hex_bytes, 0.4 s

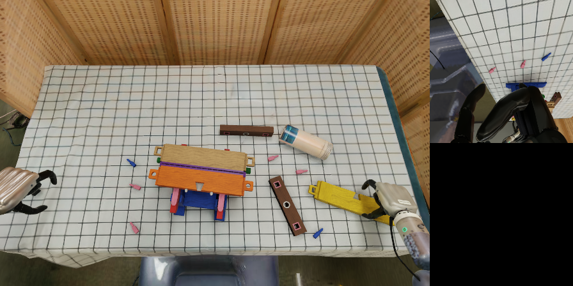R 459 795 121, -52 85 3, 26 12 96, 79, tips -28 86 126, -38 150 137, -40 85 90, -52 87 72, -66 87 59. L -434 647 118, 48 87 -8, 17 -1 98, 54, tips 19 90 119, 39 134 139, 33 85 81, 45 87 64, 61 89 53. Camera 850, -1 93 38, 100 1 0

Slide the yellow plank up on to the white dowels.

7F68137ED7F07F98004218008008008008008008008008008008008008008008008008008008008008006CA800800800800800800800800800800800800800800800
